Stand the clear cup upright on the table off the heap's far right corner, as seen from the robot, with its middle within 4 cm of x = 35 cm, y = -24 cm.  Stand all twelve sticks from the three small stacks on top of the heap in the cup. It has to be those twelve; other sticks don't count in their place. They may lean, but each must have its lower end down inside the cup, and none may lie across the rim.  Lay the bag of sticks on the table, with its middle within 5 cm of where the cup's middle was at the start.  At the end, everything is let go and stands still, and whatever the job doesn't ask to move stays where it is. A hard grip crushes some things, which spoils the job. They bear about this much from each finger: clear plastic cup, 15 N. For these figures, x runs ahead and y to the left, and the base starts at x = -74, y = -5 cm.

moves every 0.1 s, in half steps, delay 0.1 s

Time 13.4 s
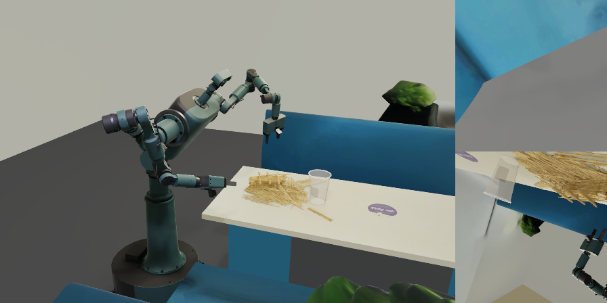C519 R502667624577532556436533569086e429578556 L570688825497597524424513437086e539599869 E500543

B518496500
B518497500
B518497500
B518497500
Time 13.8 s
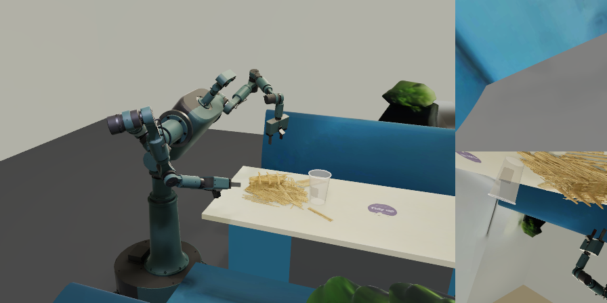C519 R506667621577532556436533569086e433578554 L575688822497597524424513437086e543599867 E500543

B519497500
B519497500
B519497500
B518497500
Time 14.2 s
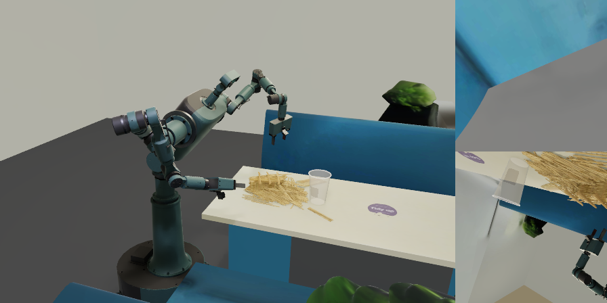C519 R511667619577532556436533569086e438578552 L579688820497597524424513437086e548599865 E500543

B518497500
B518497500
B513497500
B509498500
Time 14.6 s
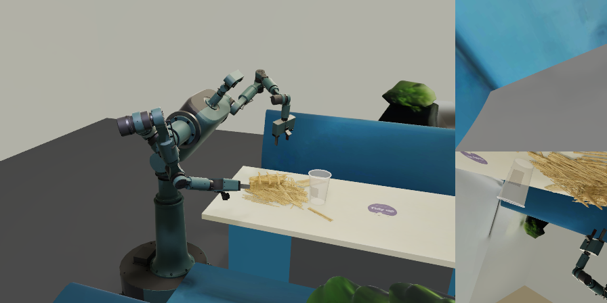C519 R515667617577532556436533569086e442578550 L583688818497597524424513437086e552599863 E500543

hold
hold
hold
hold
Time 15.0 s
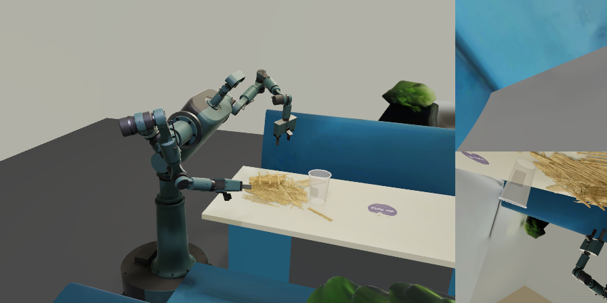C519 R516667616577532556436533569086e444578549 L584688817497597524424513437086e553598862 E500543

R517500513497498505460 L504502480499494496500
R534500526494498508460 L507502458497486491500
R560498545494496513466 L511506427494474483500
R579498560491496518483 L517508401491464480500
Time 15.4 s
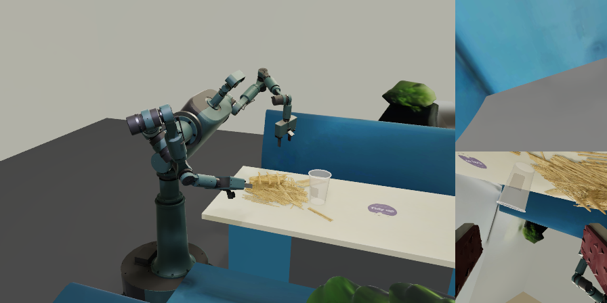C519 R522667620575537555434532568048e451575553 L586688810502598521432517429086e556595857 E500542

R589496569490496520493 L518510391490464478500
R594496572490496520500 L516510385492462475500
R596496573489494518500 L518510384492462475500
R595496574488494521500 L518510384492462475500
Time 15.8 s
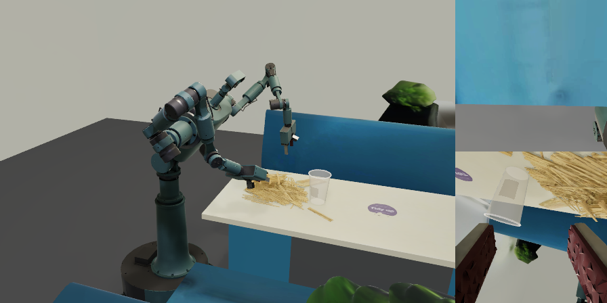C519 R542666634566552554428526564038e474563572 L590690786514598517461521410086e565585836 E500542

R595496574488494521500 L517510382490460476500
R594494572489494518500 L517510382490462476500
R594496572489494518500 L517510382492462475500
R596496571488496521500 L516510385492460475500
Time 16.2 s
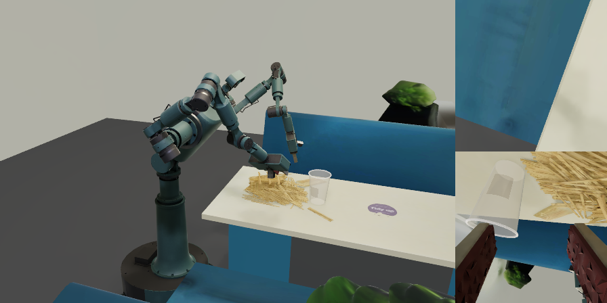C519 R563665650555566551422519560037e487561587 L595691761528595516497517402086e571581808 E500542

R595494569490496520500 L516512385492462477500
R593496568492496520500 L515512387492464477500
R579498558493496517500 L512510403493468479500
R563500550494496515500 L509508419494472483500
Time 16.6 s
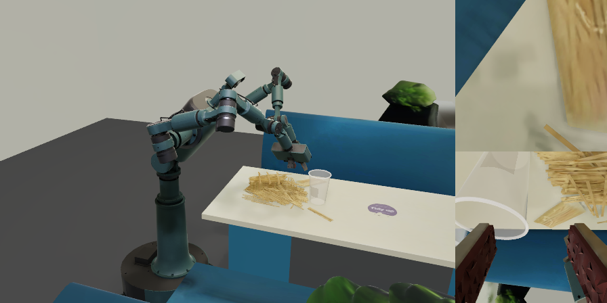C519 R583664664543577547418511556037e502575588 L599693736540589520529508405086e569583780 E500542

R544502536496500512500 L506506443496480489500
R528500526496500508500 L502504463497488492500
R513500514 L502502482499494496500
R501502504e500494513 L499502496
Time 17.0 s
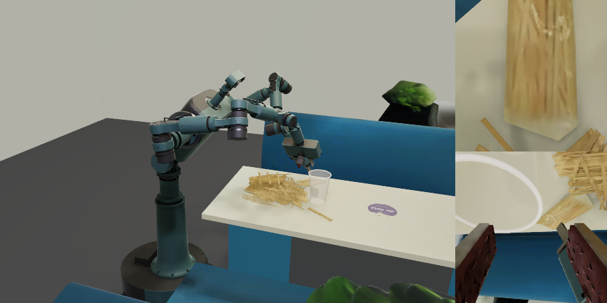C519 R592664671537582544417508555037e511584595 L600694725545587523542502409086e565587766 E500542

Re499490509
hold
hold
hold
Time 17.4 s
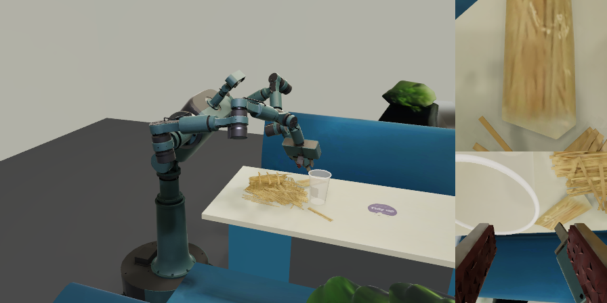C519 R592665671536582544417507555037e511584597 L600694724545586523542502409086e565588765 E500542

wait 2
R509516514 L513518502
R517530526 L527534506
R519544532 L530544509
R522554535502500499500 L532548508497500499500
R518550528 L526542508
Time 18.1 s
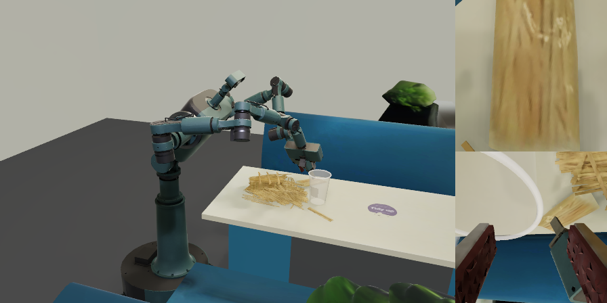C519 R596671676537581545417507555037e514588602 L605702725545587522542501409086e567593765 E500542

R513542519e512518536 L520536508
R508534512e508510531 L515532508
R508530510 L513528508
R504518505 L508514504
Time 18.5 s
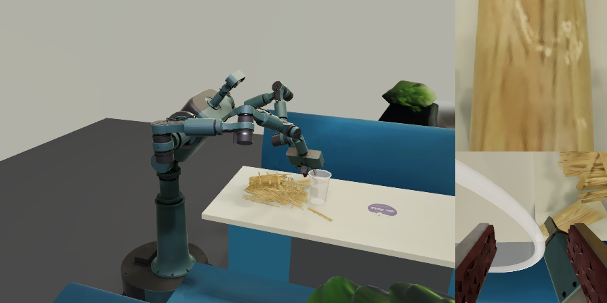C519 R599680680537581545417507555037e517593608 L609709727545587522542501409086e569598765 E500542

R501504502 L503504501
hold
hold
hold
R500500500500500500469 L500502500
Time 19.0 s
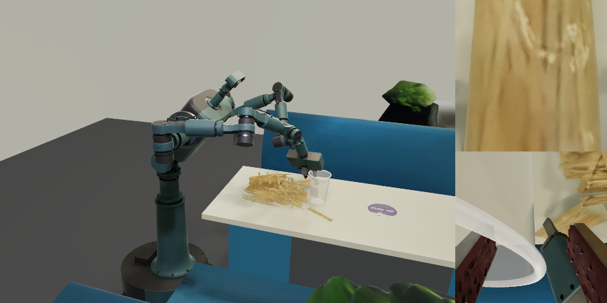C519 R599682681537581545417507555037e518595608 L610710727545587522543501410086e570599765 E500542

R500500500500500500469 L500504500
R500500500500500500485 L500506500
L500506500
L500504500
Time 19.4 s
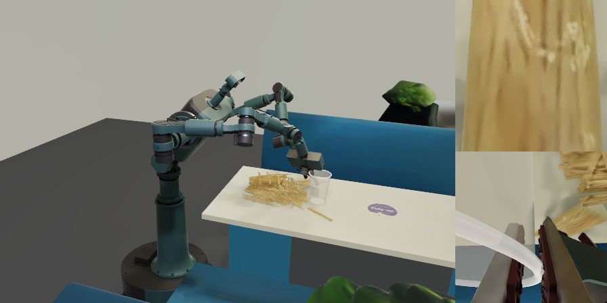C519 R599682681537581545417507555007e518595608 L610711727545587522542501409086e570599765 E500542

L500506500
L500500500
R500500500500500500506 L500500500
hold
L498500501
L498498501
hold
R497476499
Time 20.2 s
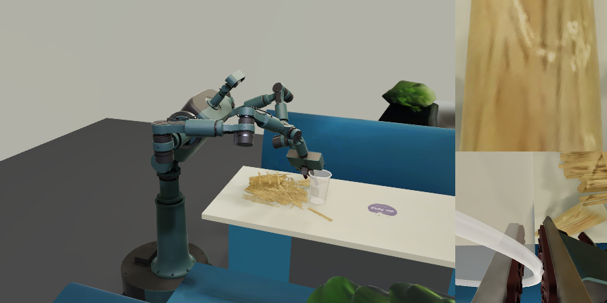C519 R599682681537581545417507555007e518594608 L610711727545587522543500410086e570599765 E500542

R496452495 L498498501
R475442462 L498498501500500500473
R451442430 L500500500500500500473
R437466407 L500500500500500500487
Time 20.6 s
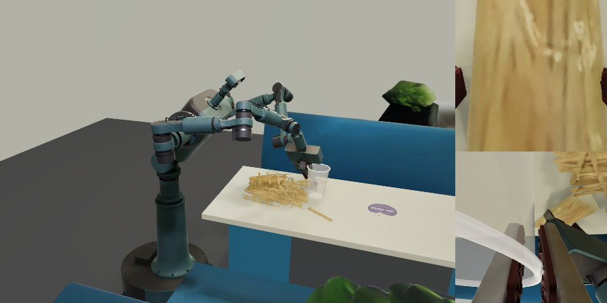C519 R595672676536581545416507554007e514587603 L610711728545587522543501410068e570599765 E500542

R429492395e437448413 L500500500500500500494
R427498389e433456413 L499500498500500500495
R425498390 L499502498500500500495
R431510401 L500502500500500500505
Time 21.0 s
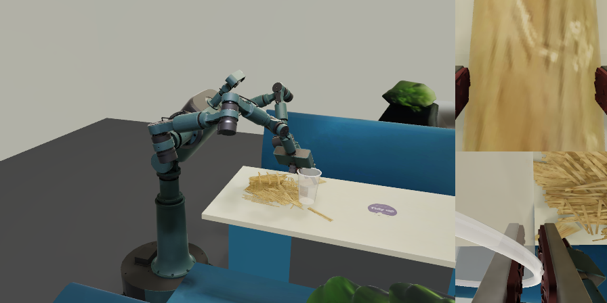C519 R579669654536581545416507555007e501576585 L610711728545587522543501410065e570599765 E500542

R439524413
R466540448
R489552480
R494544496
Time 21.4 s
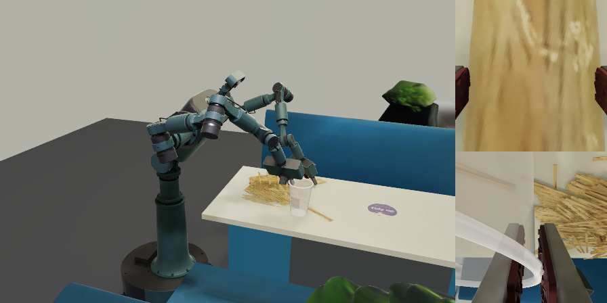C519 R569675638537581545417507556007e492576572 L610711727545587522542501409065e570599765 E500542

R497532499
R501518502500500500524
R501506502500500500524
R500502500500500500511
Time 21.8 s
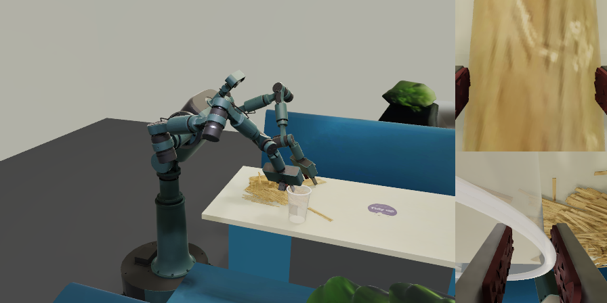C519 R568681638537581545417507556025e494578572 L610711727545587522542501409065e570599765 E500542

hold
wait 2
R499482503 L500476500
R497462503 L500454500
R493448530501490502500 L501442485500512500500
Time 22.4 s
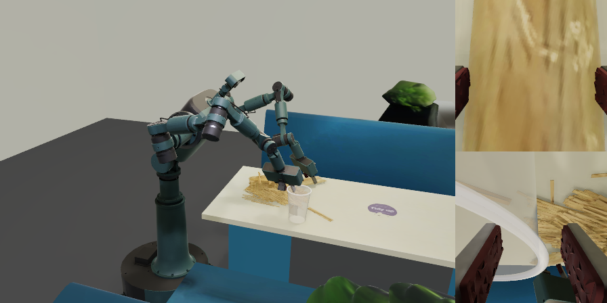C519 R568679638537582545417507555031e494578573 L610708727545587522542501409065e570597766 E500542

R491442556501482502500 L502438470500524500500
R492474587501470504500 L504460461500538500500
R490510609502462506500 L504482454500552500500
R490532613502464506500 L504494450500556500500
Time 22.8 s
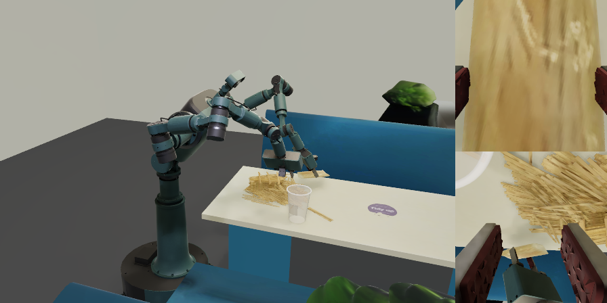C519 R566670653527582551408505540031e496579575 L611698720549587511519501402065e569591769 E500542

R489542611502468506500 L503500448500556500500
R489550605502472506500 L503500446500556500500
R491556598501476504500e555542574 L502500444498556501500
R492552581501482502500e543532570 L500502445498556501500
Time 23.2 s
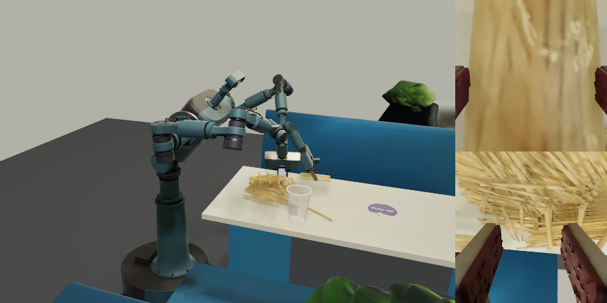C519 R564680676511582556402502517031e510591586 L612697708548587489475502403065e571591774 E500542

R491542566501486502500 L501502447500554500500
R494530546501490502500 L500500445500554500500
R496522531501492502500 L501500445498554501500
R499510515 L501502445498554501500
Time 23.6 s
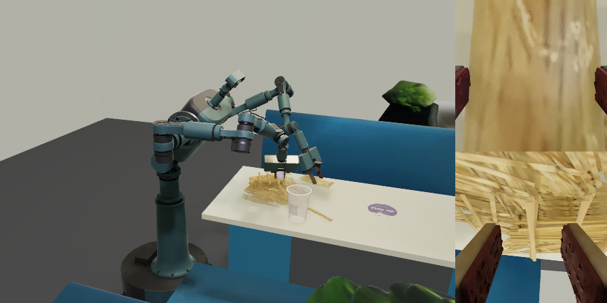C519 R563688689505582557400500508031e517597597 L612697696539587469436502424065e574595779 E500542

R499504504e499486517 L501502445501554502500
Re497482518 L499502446501554502500
L497504446499554503500
L496508451499552504500
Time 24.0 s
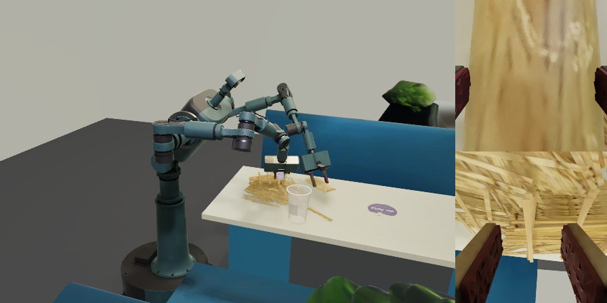C519 R563689690503582558400500506031e518597600 L613696683522587456409503460065e577606779 E500542

L495512453499552504500
L494528458499540504500
L492544463499526504500
Re497486511 L493552479501514502500
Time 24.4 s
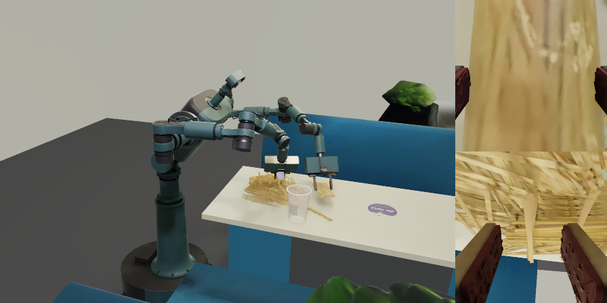C519 R563689690503582558400500506031e518596600 L613699673505587450400502494065e576623773 E500542

Re498486513 L494554494
L497542499
L498528501
L498516501500500500522
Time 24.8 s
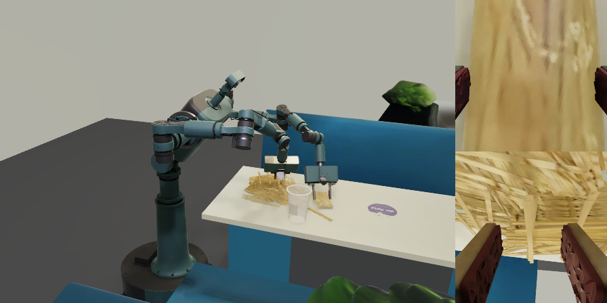C519 R563689690503582557400500506031e517595601 L612709671501587451400500497065e574631768 E500542

L500506500500500500522
L499502498500500500510
hold
hold
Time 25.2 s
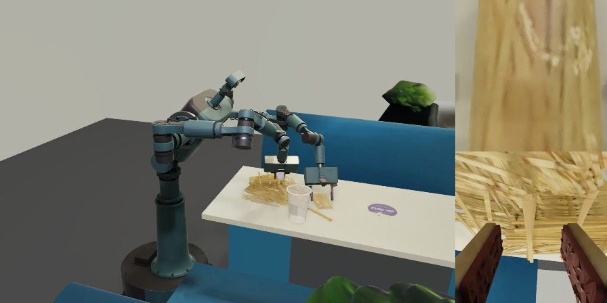C519 R563689690503582558400500506031e517595602 L612710671502587450400500497086e573632768 E500542

hold
hold
R501514508 L499480504
R501528516 L499460509
R501536523 L503436533
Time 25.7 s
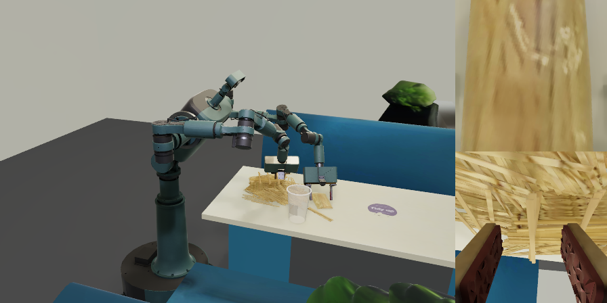C519 R563691691504582558400500506031e518596603 L611708671501587451400500498086e575629770 E500542

R502540525 L502420556
R501534521 L509430583
R501526516 L510448604
R501516510498500501470 L509456609
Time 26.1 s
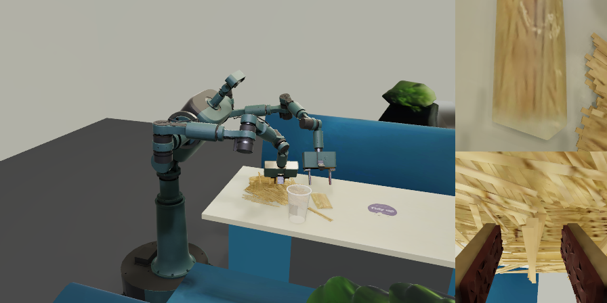C519 R564698695504582558400500507031e520601607 L611694685501587450400500498086e580618786 E500542

R500508506498500501470 L509458607
R499502503500500500486 L508464592
L507468576
L505478553
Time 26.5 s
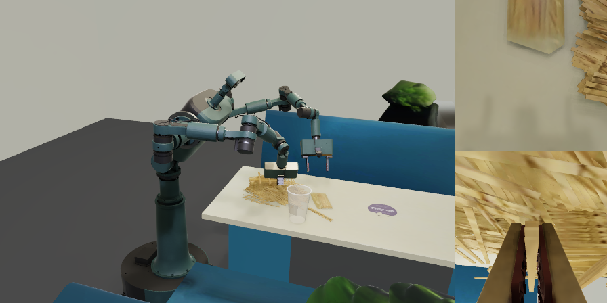C519 R564699697504582557400501506004e520602609 L612686706501587451400500498086e581613807 E500542

L504486537
L502494518
L501498504
hold
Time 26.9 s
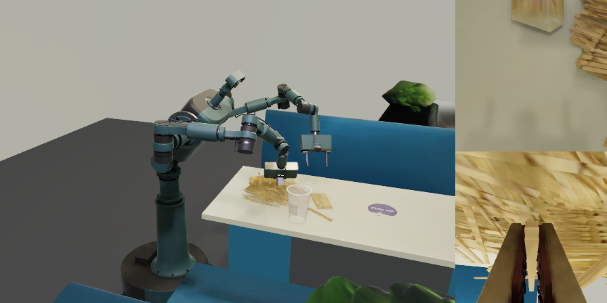C519 R564699697504582557400501506004e520602609 L613684713501587451400500497086e580611814 E500542

hold
R500478500
R501456497
R508430472483496499497
R512412447465492497497
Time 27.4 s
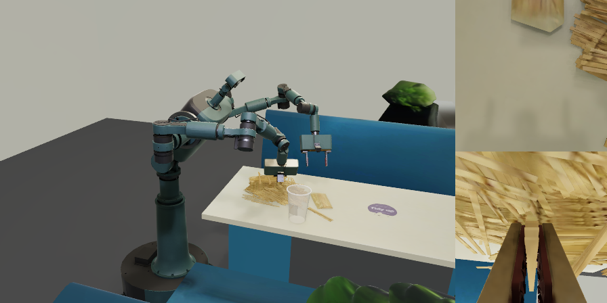C519 R564694695503584554400500505004e519597609 L613684713501587451400500497086e580611814 E500542

R519406432455490492497
R522408421449488492497
R521406417447488493497
R521408417445490493497
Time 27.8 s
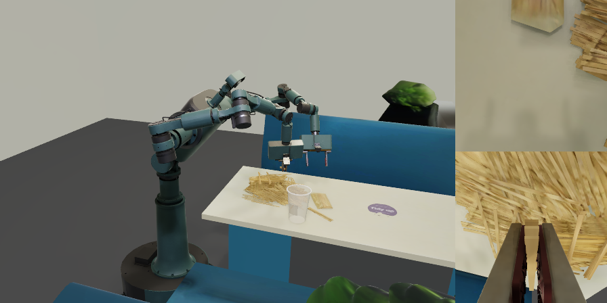C519 R568673679504597523400504497004e512579620 L613684713501587451400500497086e580611814 E500542

R521408419445490493497e467466579
R521408419447488494497
R522412415447488493497
R521418411445490493497
